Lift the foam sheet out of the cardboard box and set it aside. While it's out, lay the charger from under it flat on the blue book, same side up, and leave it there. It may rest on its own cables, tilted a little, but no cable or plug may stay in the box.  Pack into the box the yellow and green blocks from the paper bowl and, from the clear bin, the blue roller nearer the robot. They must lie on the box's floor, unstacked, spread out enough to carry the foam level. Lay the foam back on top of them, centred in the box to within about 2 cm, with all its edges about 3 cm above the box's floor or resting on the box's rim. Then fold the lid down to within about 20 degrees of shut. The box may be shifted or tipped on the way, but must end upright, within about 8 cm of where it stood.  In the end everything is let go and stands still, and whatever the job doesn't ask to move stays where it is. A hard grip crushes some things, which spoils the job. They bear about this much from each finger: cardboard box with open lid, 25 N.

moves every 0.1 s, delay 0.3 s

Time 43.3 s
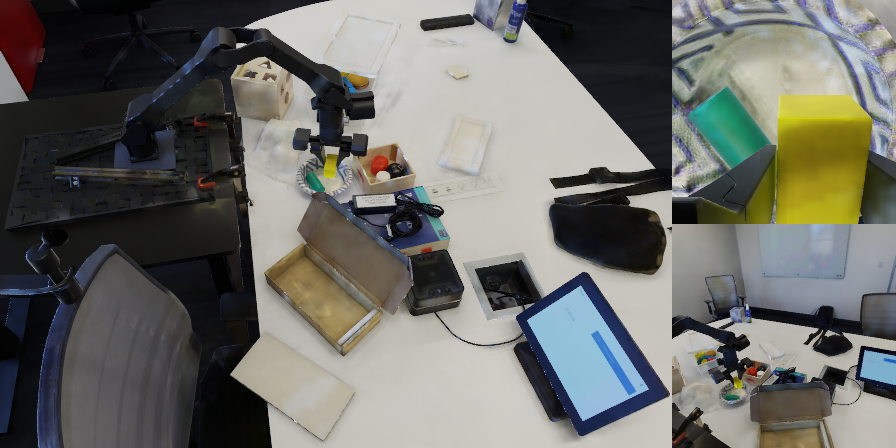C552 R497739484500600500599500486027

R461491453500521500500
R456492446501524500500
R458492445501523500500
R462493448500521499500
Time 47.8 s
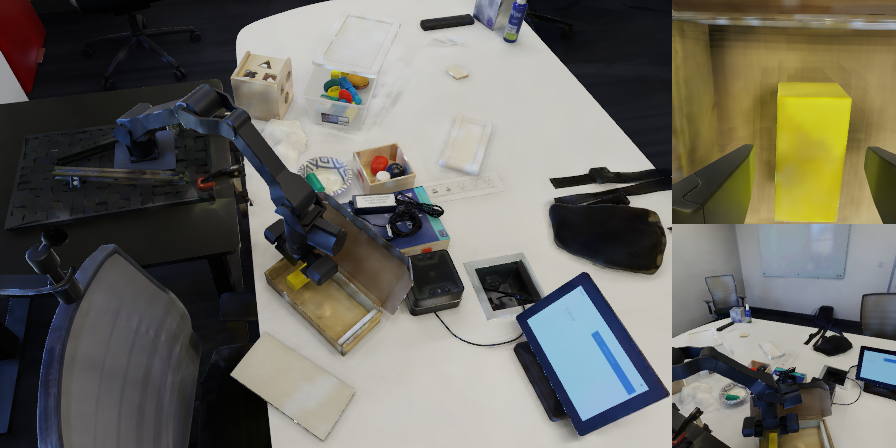C552 R480749408500600500570500429044

R479473535
R476482541
R476490548501497501500
R478493552501494500500
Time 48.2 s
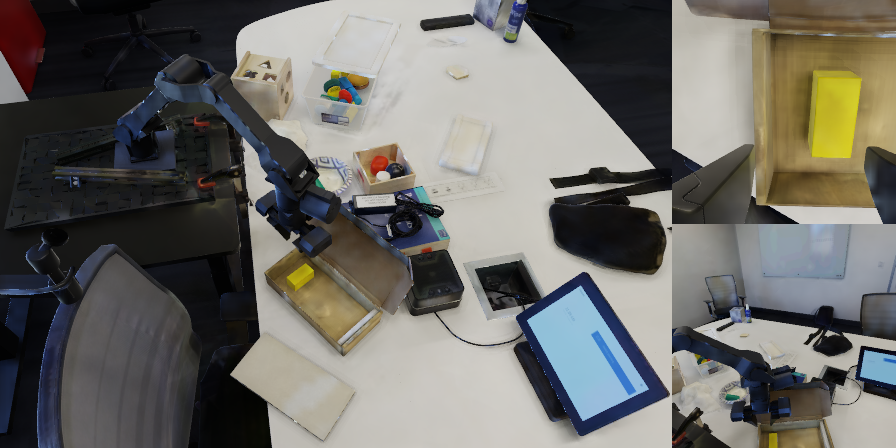C552 R477733414500600499571499429044

R488496556500486500500
R496499558500478500500
R507500553499473500500
R512502546499470500500
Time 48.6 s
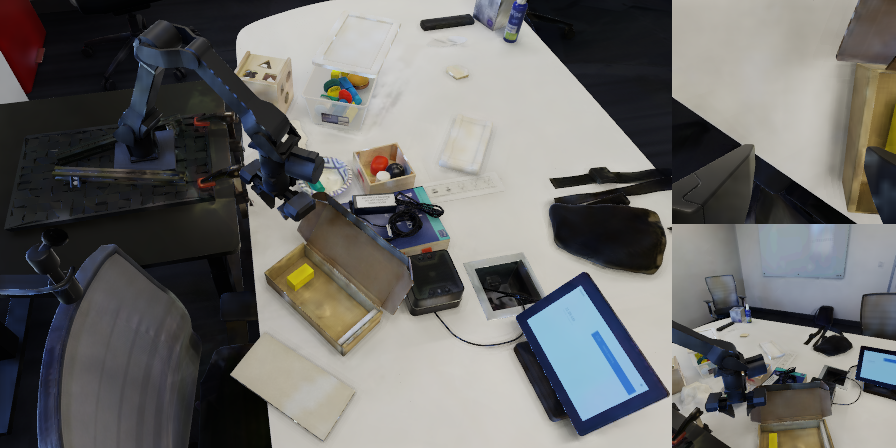C552 R468727435500600500575500434044

R519503541499469500500
R521504538499468500500
R524504539499466500500
R524504540499465500500
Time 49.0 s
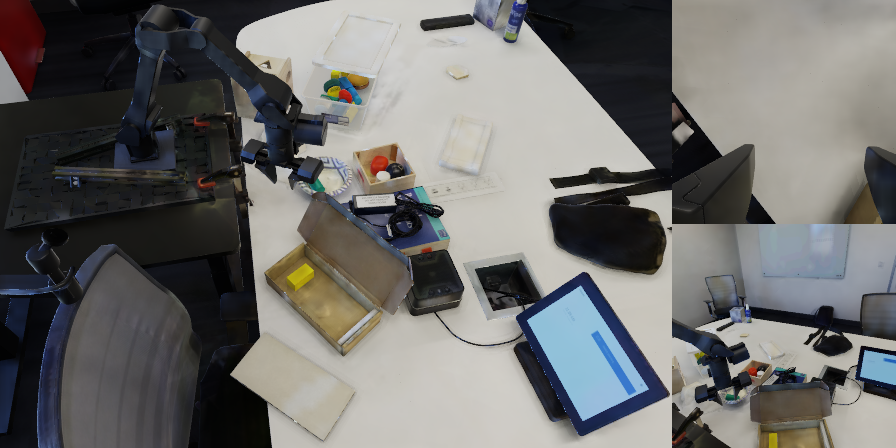C552 R471727455500600500594500466044

R524504539499465500500
R524504539499466500500
R519503530499473500500
R514503523499479500500
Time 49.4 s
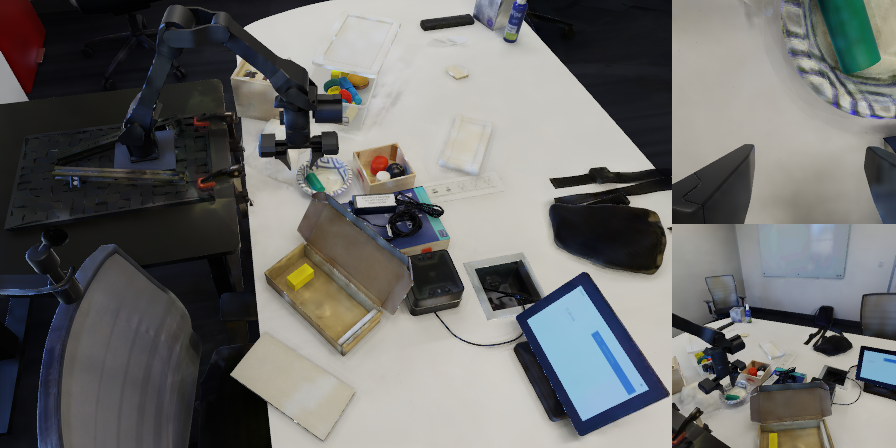C552 R479729469500600500600500507044

R507502511500490500500
R503501504500497500500
hold
hold
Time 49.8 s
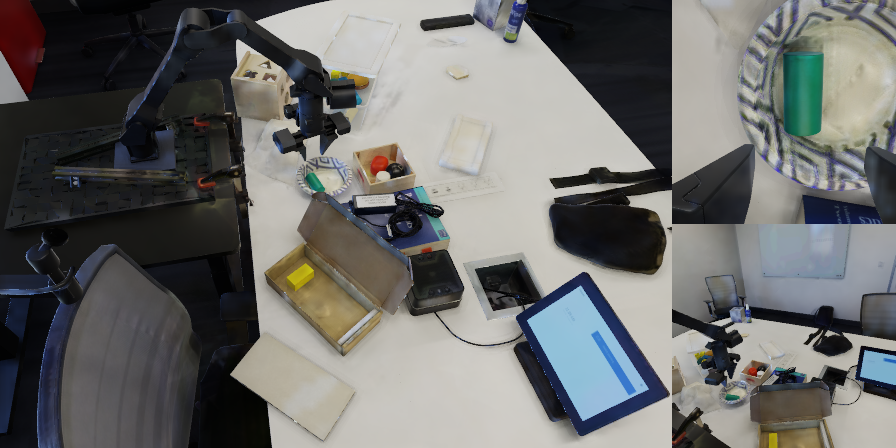C552 R487730482500600500589500546044

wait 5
R500514500
R500530500
R499542500
R499546500
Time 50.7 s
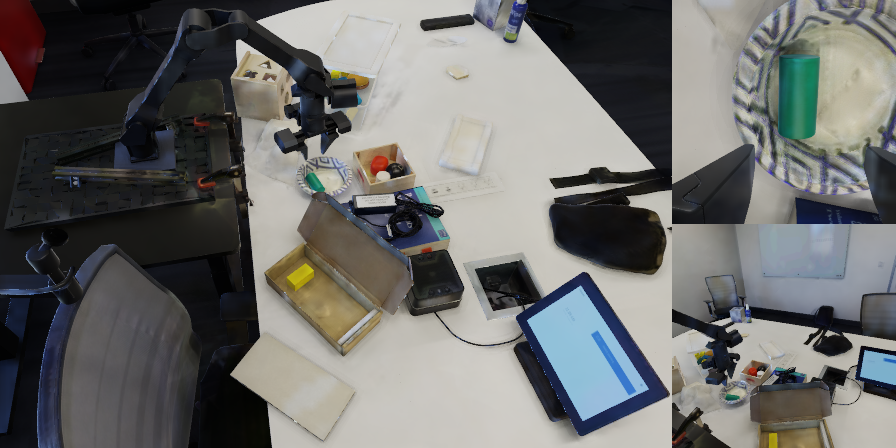C552 R488731483500600500588500547044

R500539500
R500530500
R501523500
R500523500
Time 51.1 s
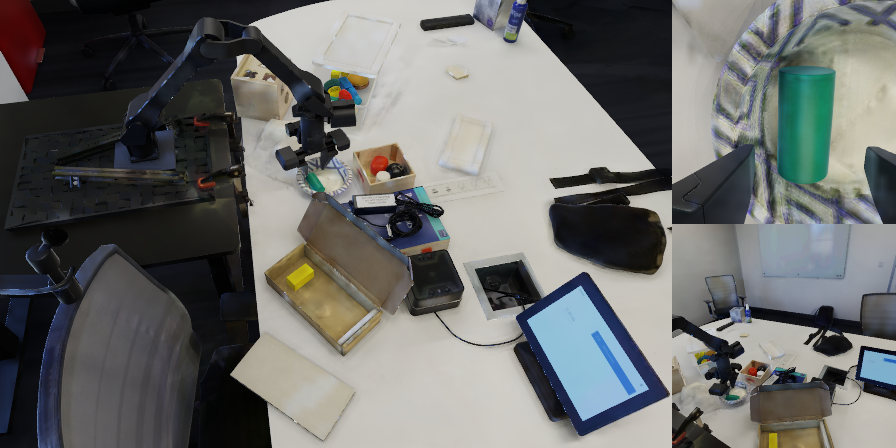C552 R487747482500600500588501547044

R500512500
R501505500
R501500500500501499495
R500500500500501499495
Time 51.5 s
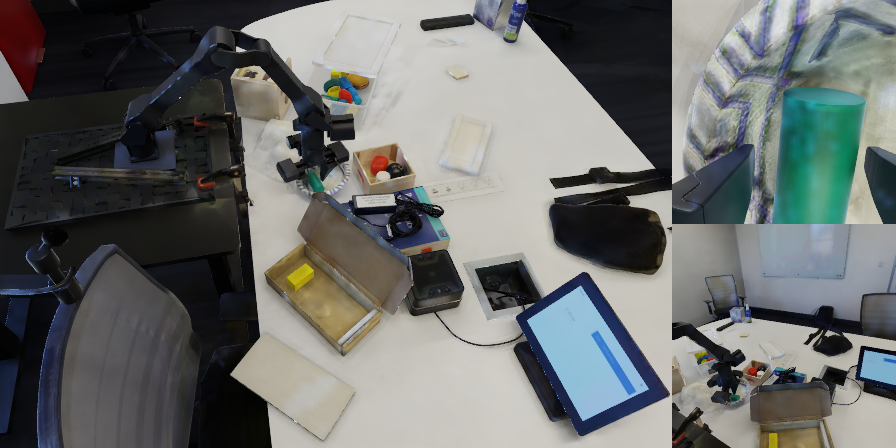C552 R487756482500600499588500547044

R499501500500500500490
R500499500500499500490
R501499500500500500490
R500500500500500500490
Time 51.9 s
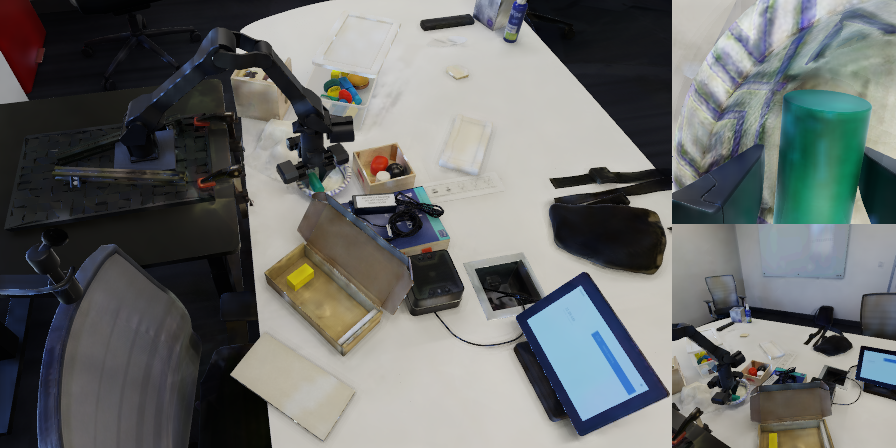C552 R487757482500600499589500546036

R500500500500500500495
R499501500500500500490
R500500500500500500495
R500500500500500500495
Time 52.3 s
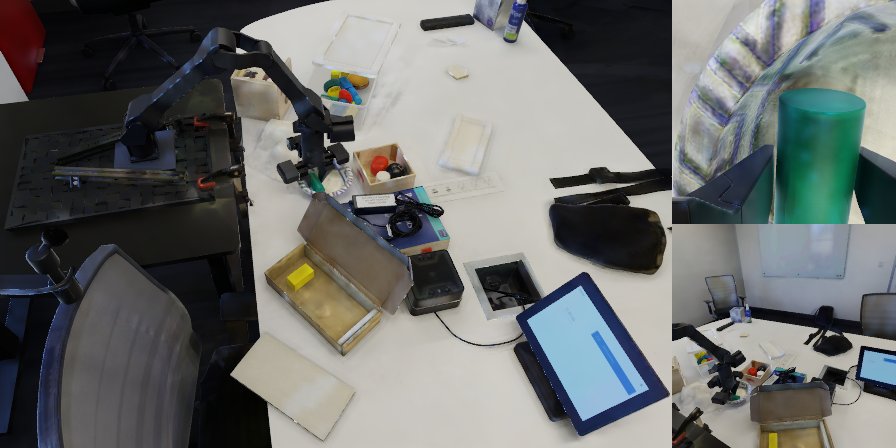C552 R487757482500600499588500547028

R501499500500500500495
R500500500500500500505
hold
hold
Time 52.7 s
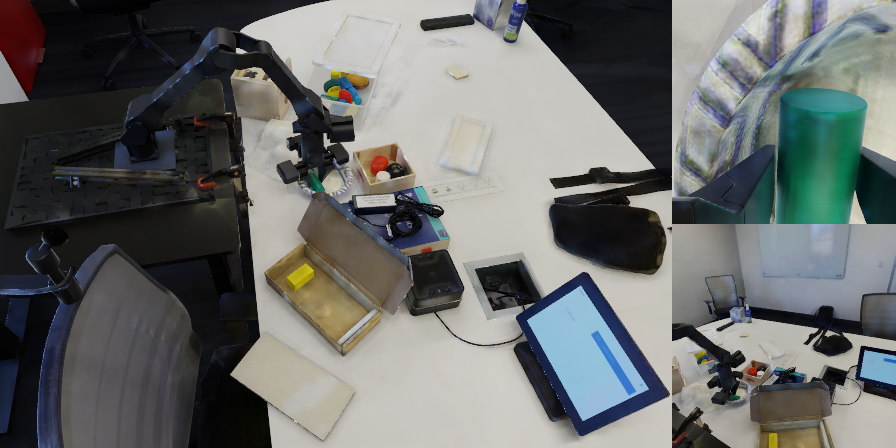C552 R487757482500600499588500547027

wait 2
R499483500
R499466500
R498455498500502500500
R496453494501505500500
R491458485501513500500
R486465477501520500500
R483478473500524500500
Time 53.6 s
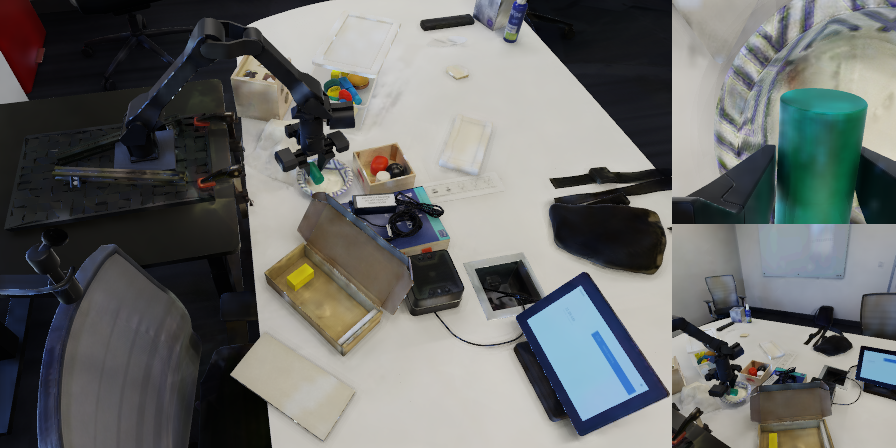C552 R486744482500600499589501545027

R482486472500525500500
R480492467501528500500
R479494464501531500500
R477495462501533501500
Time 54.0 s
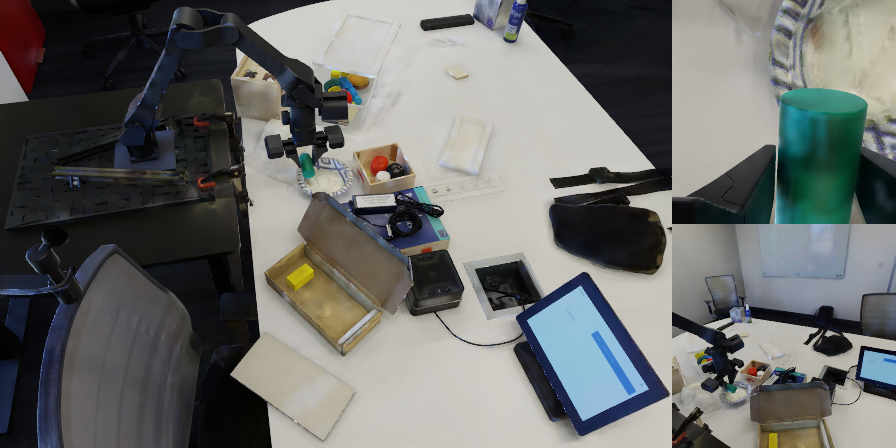C552 R481731473500600500598500520027

R476494461501534501500
R479495460501532500500
R482495459500530499500
R490495454500527499500
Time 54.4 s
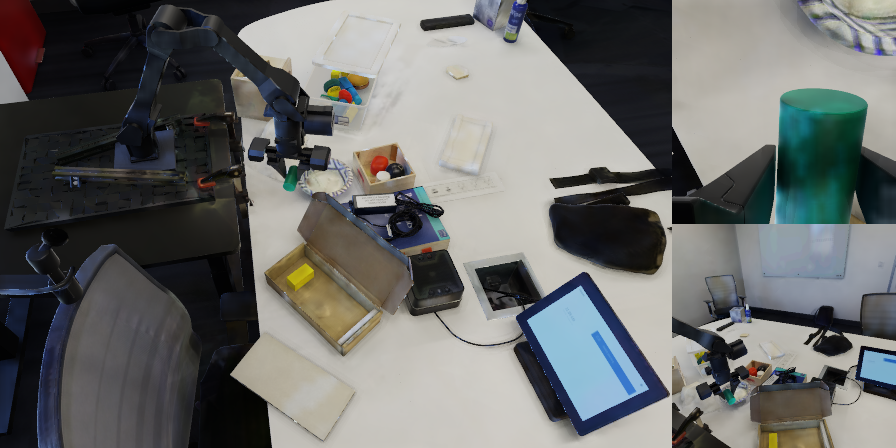C552 R473728459500600500597500476027

R498496448500526499500
R512497445499518498500
R521499447498510497500
R532500445497504497500
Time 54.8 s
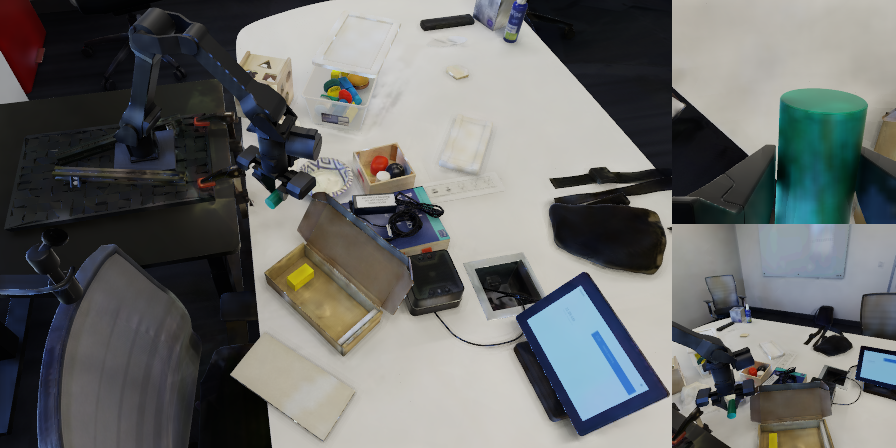C552 R467726441501600499580499439027

R538500442497501497500
R541500441497500496500
R540501443498500497500
R531501454498500498500
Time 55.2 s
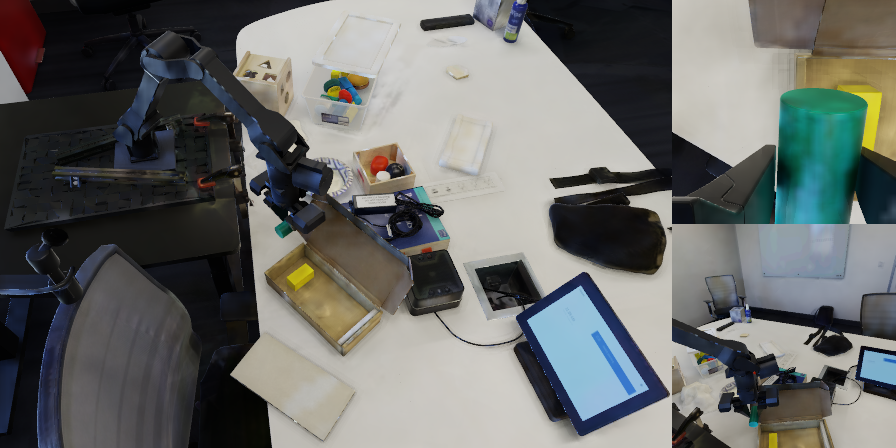C552 R477726419504600497570495429027

R523500465498500498500
R511501483
R504500494
hold
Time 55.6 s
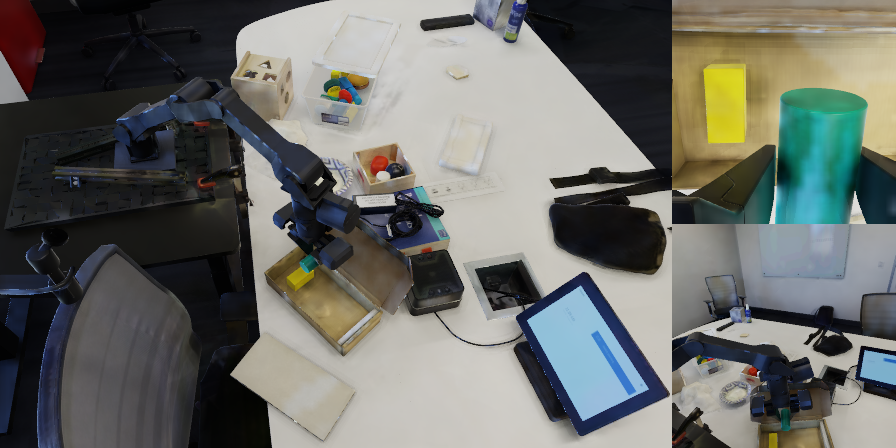C552 R489727400507600494569491429027

hold
hold
hold
hold
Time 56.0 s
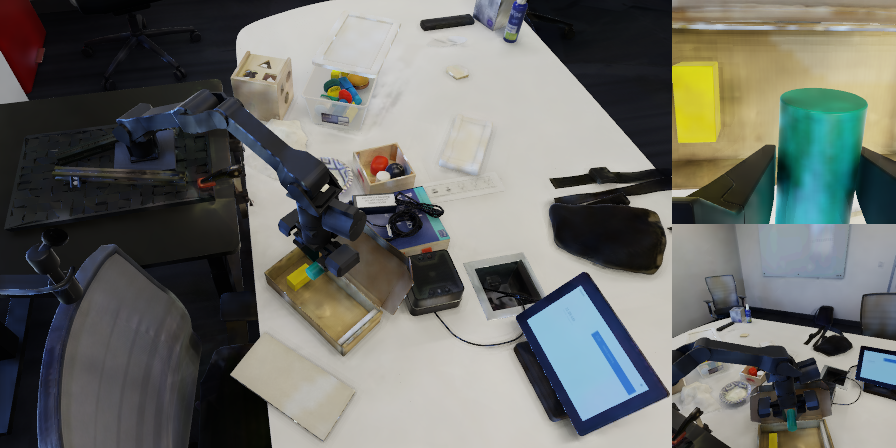C552 R493728396508599493569489429027

R499518498
R499535497501500501500
R498550497502501502500
R498554496502501502500
R499547497
R500539497
R501526498
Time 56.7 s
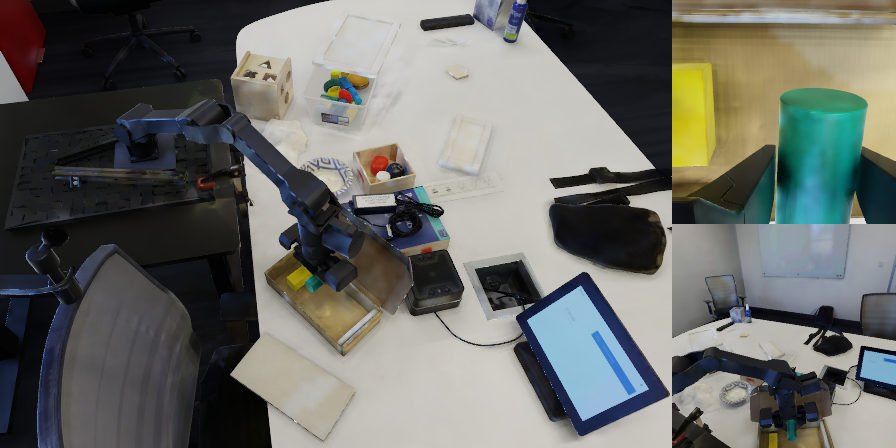C552 R492742395507600495569492428027

R501517499
R500508500
R500502500
R500501501500500501517
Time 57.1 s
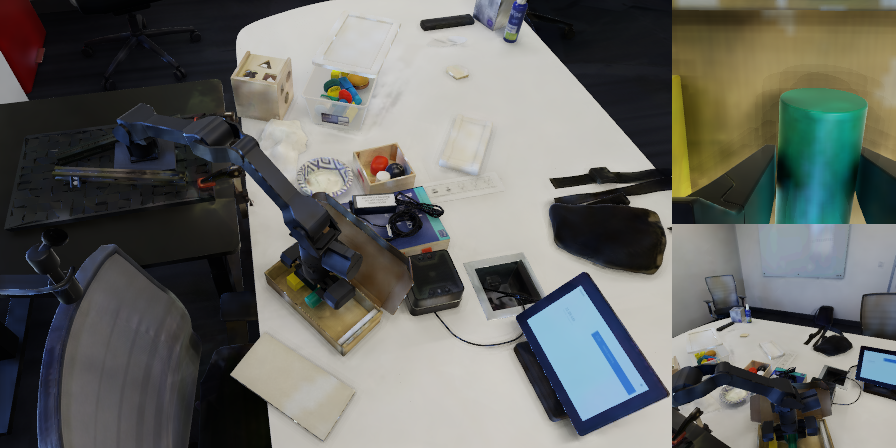C552 R491756395506600495569493428027

R500501501501500501517
R500501500500500500510
hold
hold
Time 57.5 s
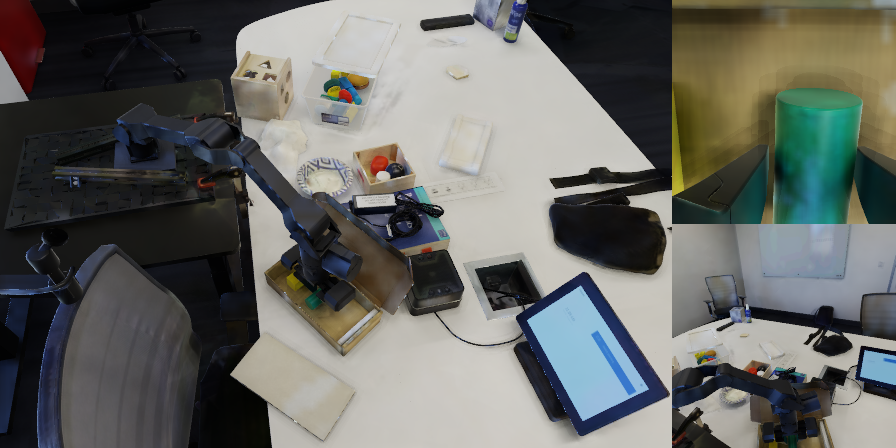C552 R491757395506600495569492428033

hold
hold
hold
hold
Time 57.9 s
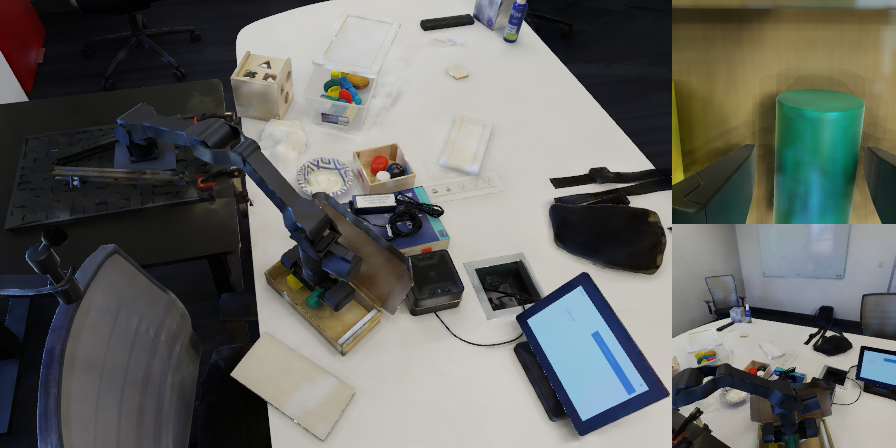C552 R491758395506600495569493428043

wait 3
R500482500
R499465501
R497452504
R494449508
R487456520
R481463530
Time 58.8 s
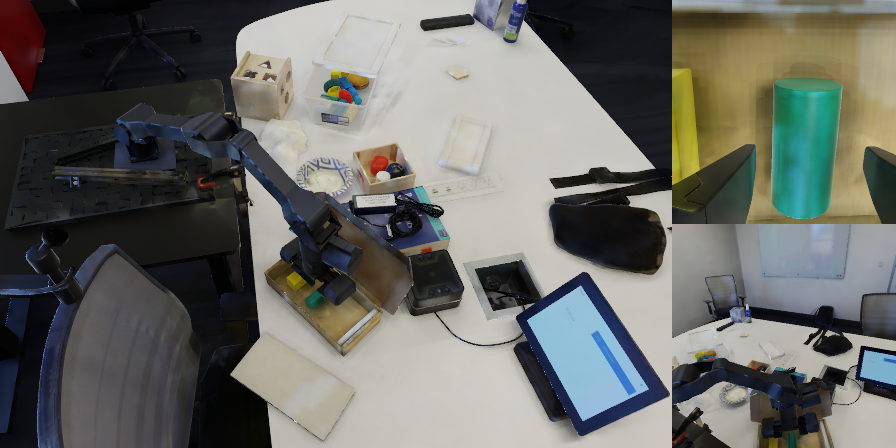C552 R491749395506600495569493428043

R475478539
R472487543501501500500
R466493552
R463494558
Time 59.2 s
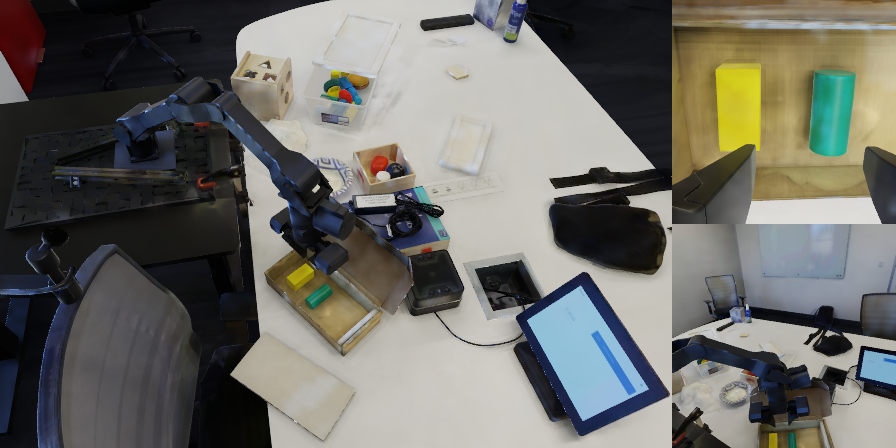C552 R486731404506600495570493428043

R467495562500499500500
R472495563501498499500
R486495566501495497500
R496495568501494496500
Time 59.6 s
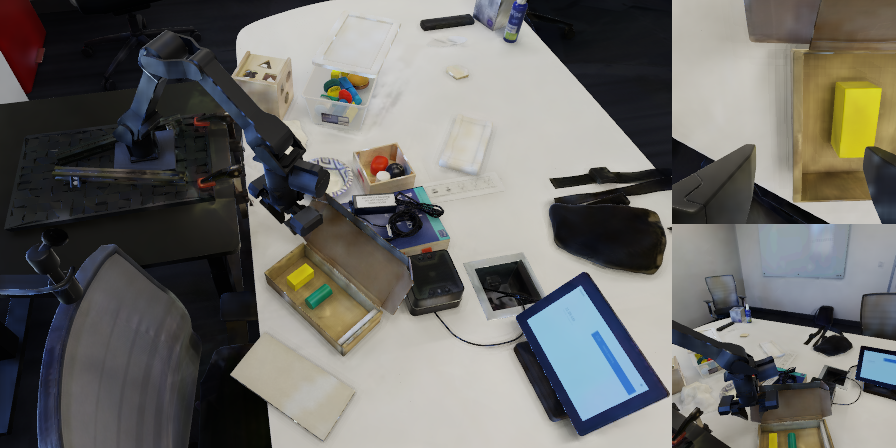C552 R474728422506600496569493428043

R511495569502492495509
R520496568502491495509
R527496568502490494511
R529496570502490493500
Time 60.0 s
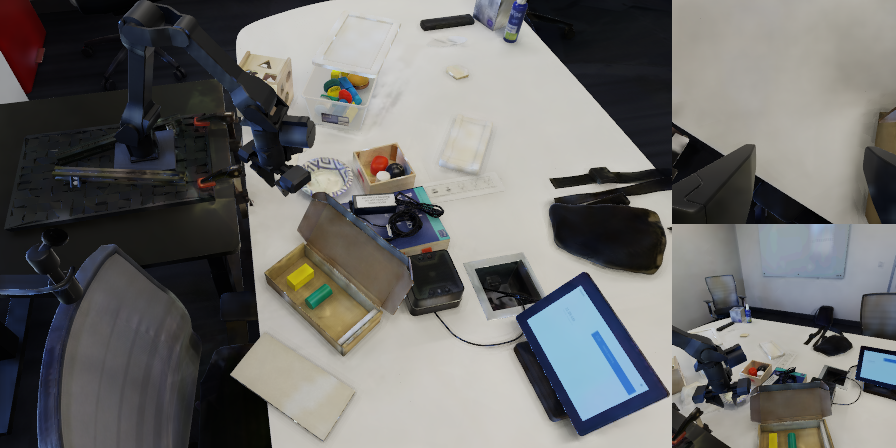C552 R468725451510599497574490433045

R530496570502490493509
R530496570502489493505
R529495570502489493509
R529495570502489493505
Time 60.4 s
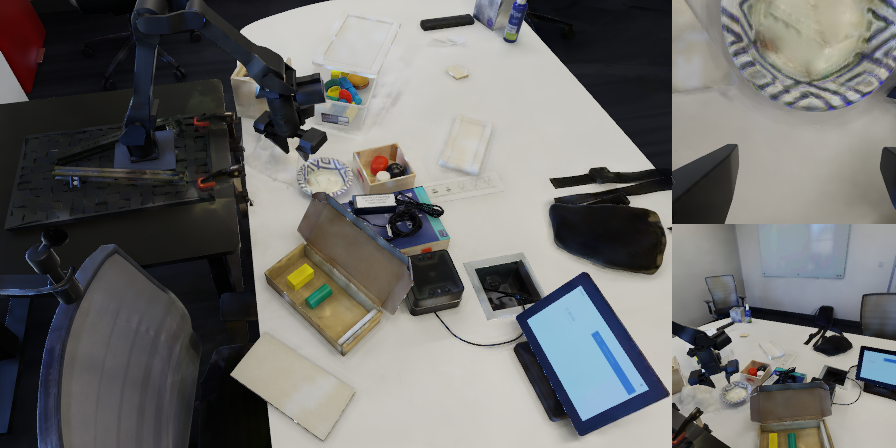C552 R477724475517599500580486442057

R529495570502490493509
R529495570501490493505
R529494569501490493509
R529494569502490493506
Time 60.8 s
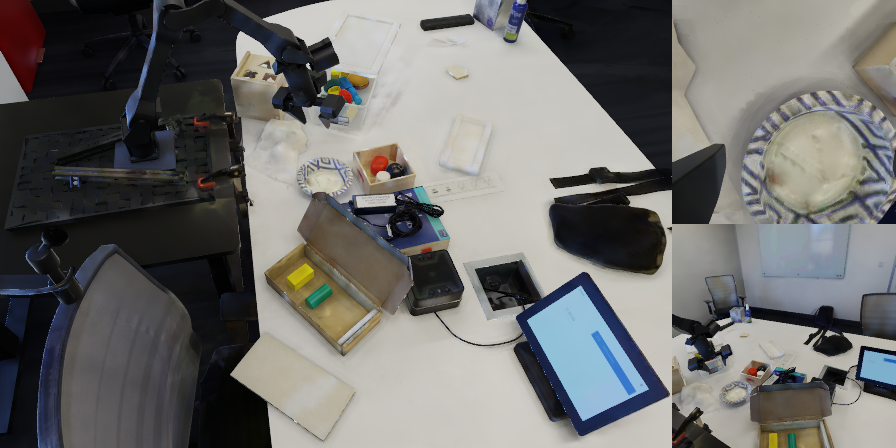C552 R490722506527596507587479456068

R528494567502490493509
R527495566502490494505
R522496554501492495506
R516496541501493496500
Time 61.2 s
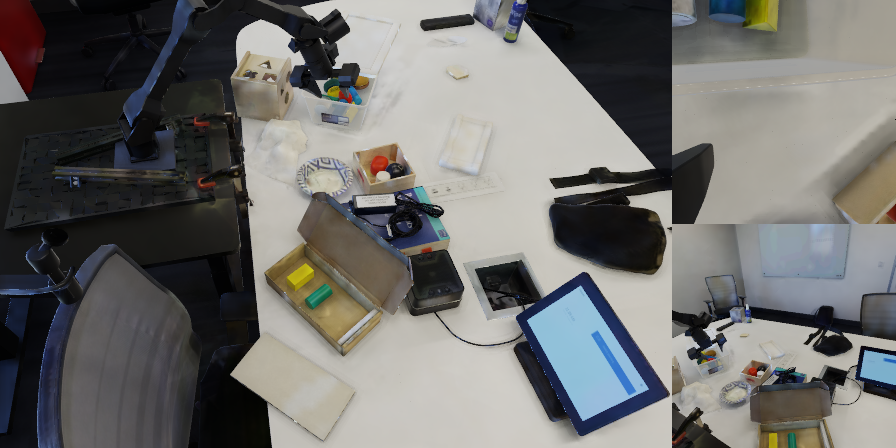C552 R501721534534593513590471469078

R509498520500496498500
R504500506
hold
hold
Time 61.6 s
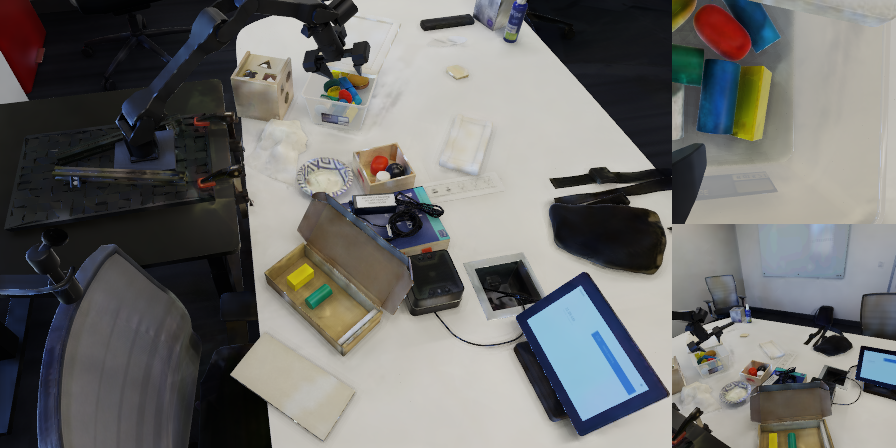C552 R509721554538590519591466478084

hold
hold
R501515500500501502500
R503529500500501504500
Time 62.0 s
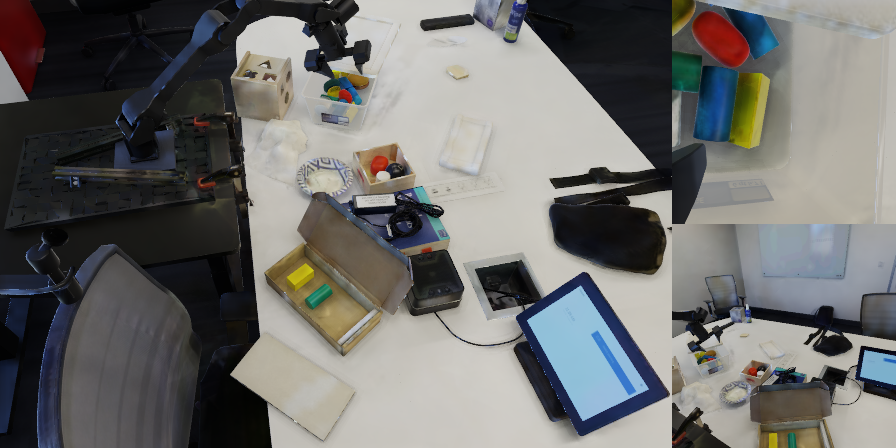C552 R510721554538591519592466478084

R504541498500502506500
R503546499500502507500
R502539500500501504500
R501534500500501503500
R500527500499501502500
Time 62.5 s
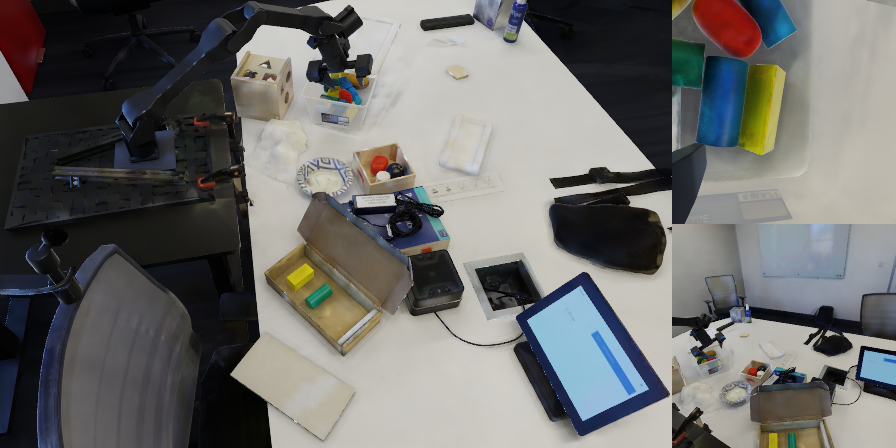C552 R510733554533593518593471477084

R499523501
R497518501498501500500
R496515502
R495514501498501501500
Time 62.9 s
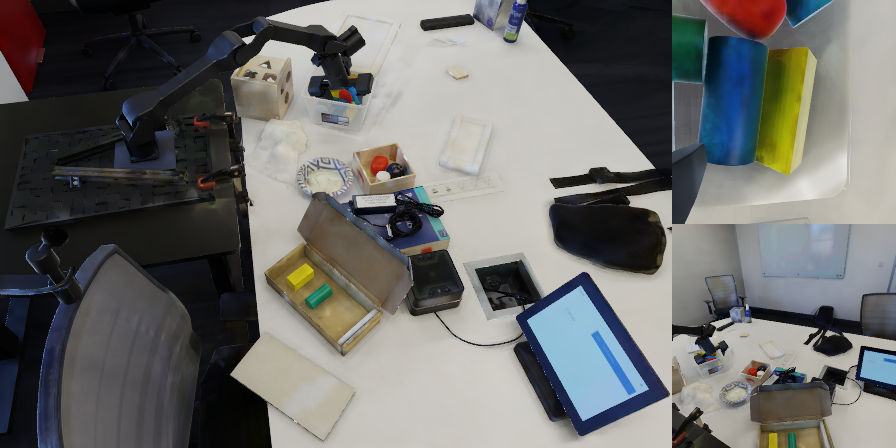C552 R510745553529594517594475476084

R494513503498500501500
R497509500497501499495
R499506499496501497495
R500503499496501497492
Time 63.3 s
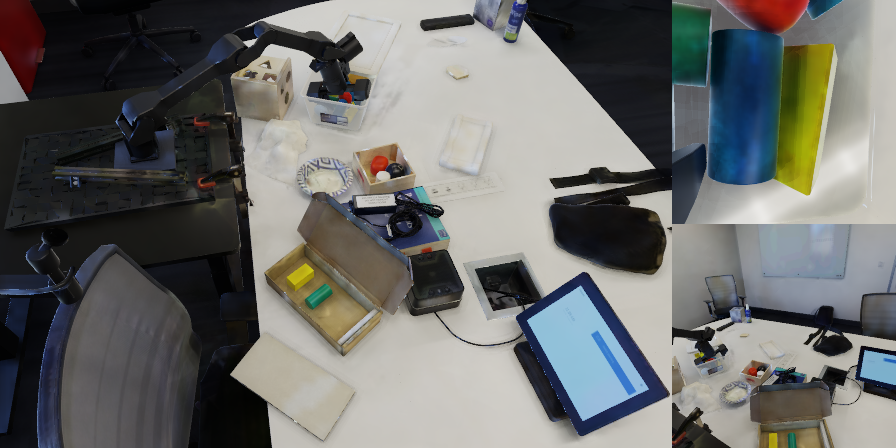C552 R509751554530594515593474475084

R500502499496501497492
R499502500498501499492
R497504499499500501492
R498503500500500501495
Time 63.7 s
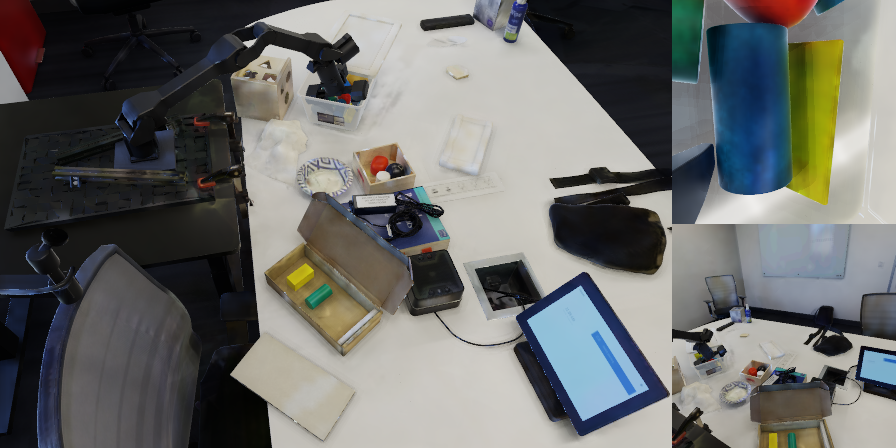C552 R508753554533594510592470476072

R498502500500500501492
R498504500500500501492
R498504501500500501492
R497505501500500501492
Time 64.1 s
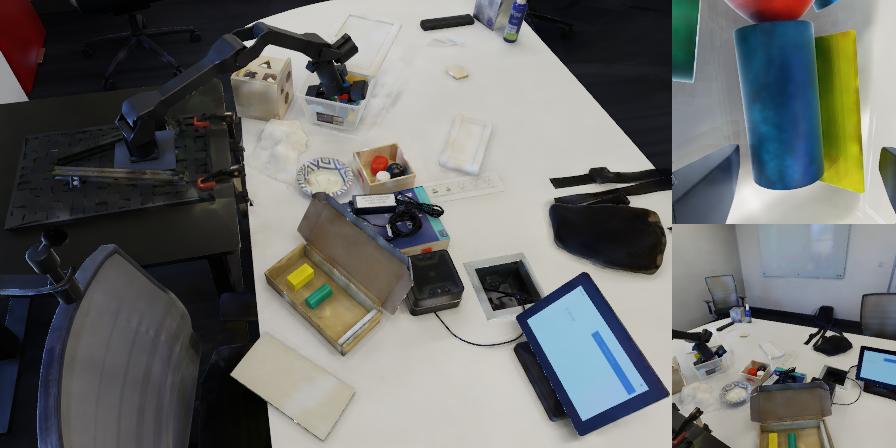C552 R508754554533594508592469476058

R497505502500500501492
R498504501500499501492
R498503500
R499503499500500501492
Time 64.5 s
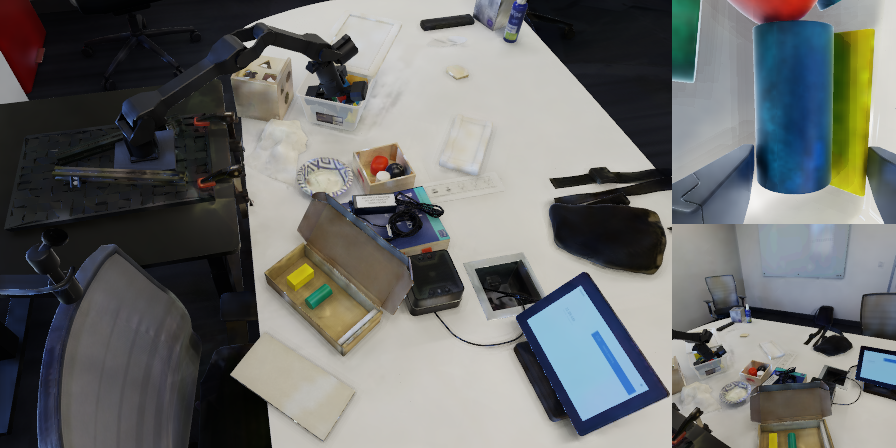C552 R508754554533594508592470475040

R498503500500500501492
R498503500500500501495
R498503500500500501492
R498503500500500501495
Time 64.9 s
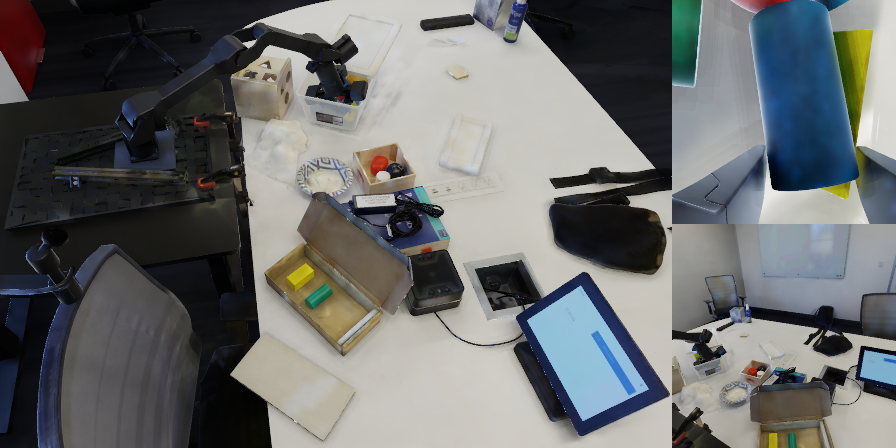C552 R508754554533594509592470475033

R499502500500500500495
R499502500500500500495
R499502499500500501506
hold
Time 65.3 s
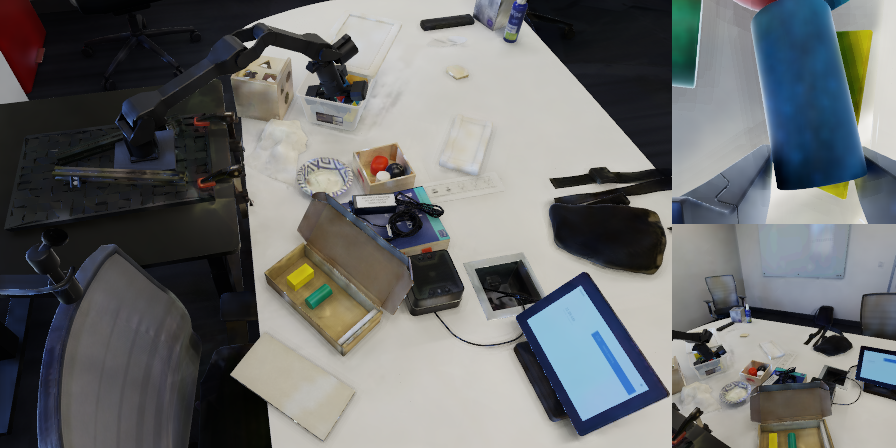C552 R508754555533594509592470475030

hold
hold
hold
R500492499502499501500
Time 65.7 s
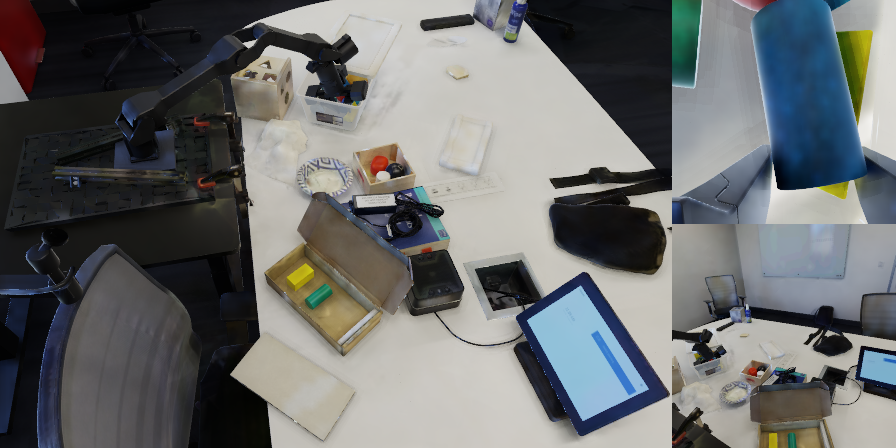C552 R508754555533594509592470475030

R501484498504498501500
R500476499506498501500
R503470499505499500500
R504459499504499499500
R503453497
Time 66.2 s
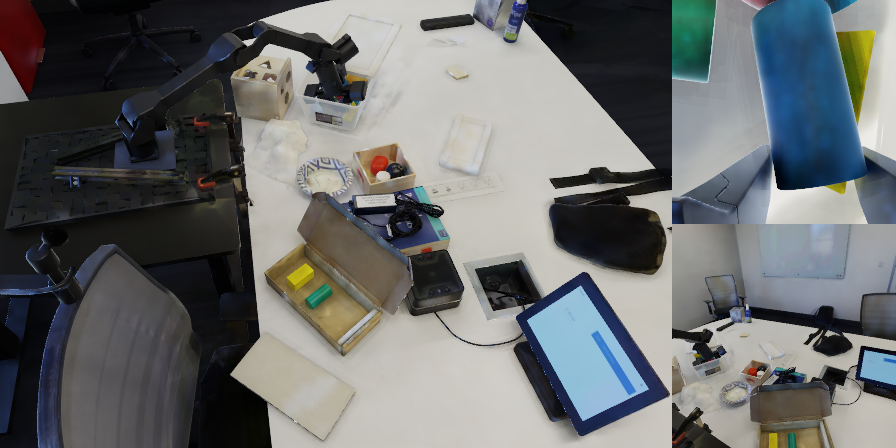C552 R506753554529595513594474476030

R501449492
R501448488
R498457482501501499500
R496465478501502500500
